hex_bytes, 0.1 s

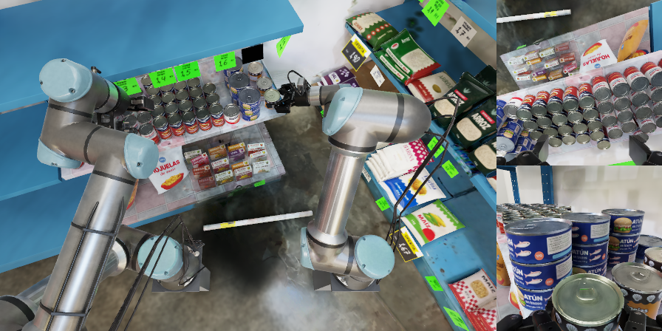R 76 966 804, -90 37 24, 26 0 97, 66. L -335 657 515, -1 88 47, -100 0 -3, 88. Camera 1589, -1 89 45, 100 2 0

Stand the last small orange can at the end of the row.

8067FB801800800800176800800800800800800000
